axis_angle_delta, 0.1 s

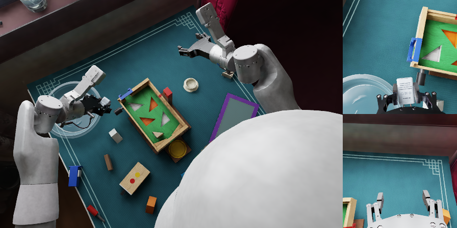R 466 -225 213, 80 12 -58, 13 -99 -2, 71. L 470 132 114, 19 -47 -86, -93 -37 0, 29. Camera 124 56 916, 22 -14 -97, -52 -86 0

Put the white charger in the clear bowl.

left position: 1.8 2.9 -1.2; rotation: 0.19 -0.03 0.98 2.6; gripper: 1.7
